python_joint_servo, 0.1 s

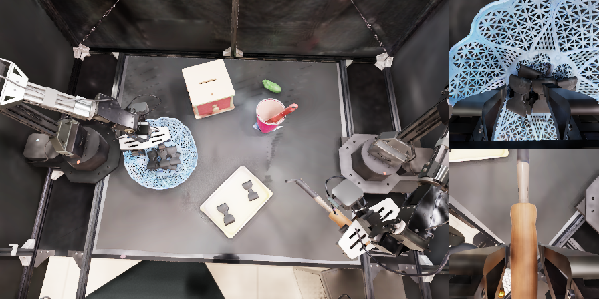R joints 58 -8 10 -8 95 107, -231 -290 241, 15 6 -99, 65 -76 6, 29. L joints 1 -14 56 1 47 -107, 10 259 45, -1 -1 -100, 25 -97 0, 46. Camera -298 9 964, 33 1 -94, 4 -100 0
right.servo_j([1.006, -0.141, 0.173, -0.143, 1.651, 1.863])
right.gripper.move(0.029)
left.servo_j([0.013, -0.246, 0.972, 0.015, 0.822, -1.860])
left.gripper.move(0.046)

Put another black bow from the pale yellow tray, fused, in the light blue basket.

right.gripper.move(0.000)
left.servo_j([0.012, -0.284, 0.950, 0.016, 0.884, -1.862])
left.gripper.move(0.047)
